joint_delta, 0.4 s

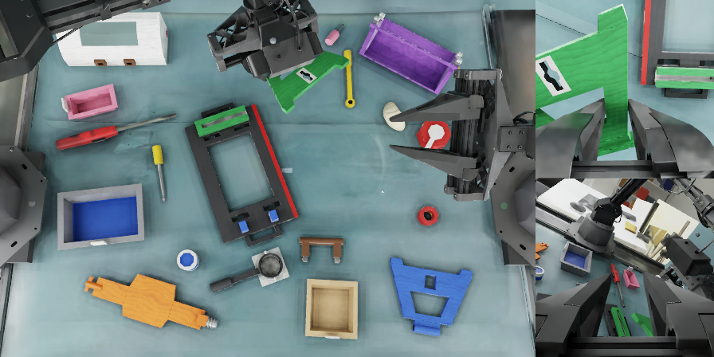R joints -22 -38 71 -40 -42 2, 37 -157 271, -4 100 4, 88 2 48, 27. L joints 27 30 -21 -16 80 98, 190 -1 130, -23 -12 -97, -39 92 -2, 17. Camera -155 2 783, 26 0 -97, 1 -100 0

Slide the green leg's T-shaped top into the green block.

R372614439294346518499 L466427552407496429483
